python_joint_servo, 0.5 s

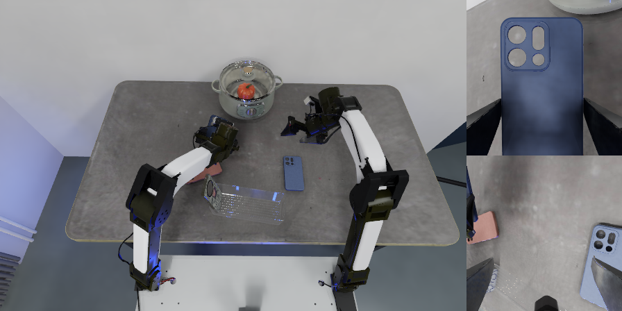R joints 6 116 113 -70 -31 10, 436 -160 178, 15 55 -82, 8 -84 -54, 87. L joints -31 115 82 -14 -34 0, 488 118 103, 75 18 -64, -12 -91 -39, 71. Camera -89 50 925, 52 0 -86, 0 -100 1
right.servo_j([0.109, 2.017, 1.975, -1.227, -0.548, 0.182])
right.gripper.move(0.087)
left.servo_j([-0.542, 2.009, 1.423, -0.239, -0.591, -0.002])
left.gripper.move(0.071)

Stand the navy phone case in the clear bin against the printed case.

right.servo_j([0.133, 2.002, 2.025, -1.225, -0.606, 0.232])
right.gripper.move(0.088)
left.servo_j([-0.720, 2.001, 1.352, 0.006, -0.861, 0.098])
left.gripper.move(0.030)
